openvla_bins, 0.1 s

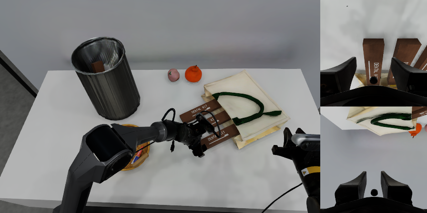R 386 77 604, 14 -63 76, -99 -7 13, 26. L 156 142 829, 50 31 81, -38 -76 53, 64. Camera 851, -8 -54 -84

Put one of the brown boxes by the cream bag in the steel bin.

128 128 128 128 128 128 68 128 128 128 128 128 128 165
